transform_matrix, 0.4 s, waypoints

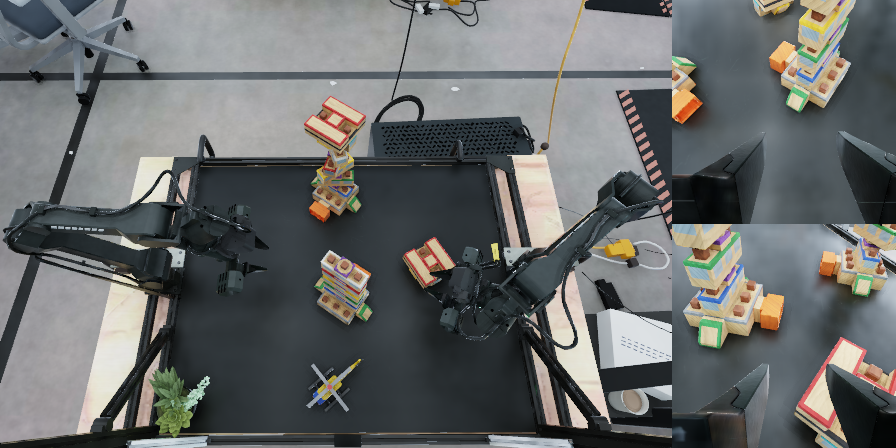R -41 -203 119, 38 76 -53, 91 -41 6, 36. L -4 180 190, -1 -70 -71, -100 1 0, 46. Camera -295 17 1010, 41 0 -91, 0 -100 0
right matrix: 0.171 0.909 0.380 -0.041 0.503 -0.412 0.759 -0.203 0.847 0.062 -0.528 0.119; gripper: 0.036
left matrix: -0.004 -1.000 -0.008 -0.004 -0.715 0.009 -0.699 0.180 0.699 0.003 -0.715 0.190; gripper: 0.046

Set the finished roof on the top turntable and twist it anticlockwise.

right matrix: 0.313 0.750 0.583 -0.043 0.393 -0.661 0.639 -0.231 0.864 0.029 -0.502 0.079; gripper: 0.035
